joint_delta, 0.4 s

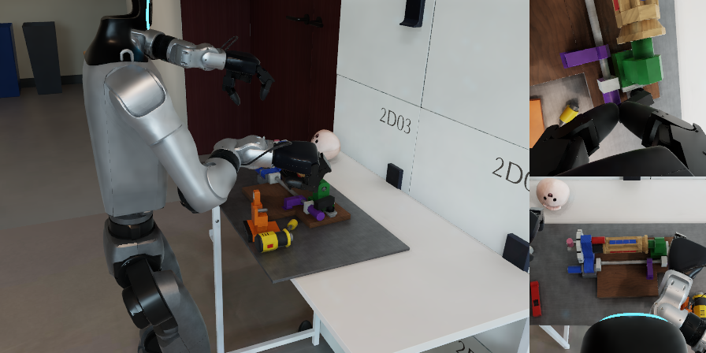R joints -28 -18 51 -5 -63 82 11, 338 -98 84, 35 13 -93, 93 -16 33, 0, tips -13 84 122, -12 91 121, -50 44 59. L joints -55 87 -60 -32 0 45 -3, 321 213 199, 16 -4 -99, 95 -25 17, 51, tips 13 53 125, 14 112 132, 46 41 54. Camera -90 -920 514, 34 85 -40, 93 -37 1

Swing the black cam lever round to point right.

R538553438555467419454500m500500500 L500500500500500500500505i500499500m500500500
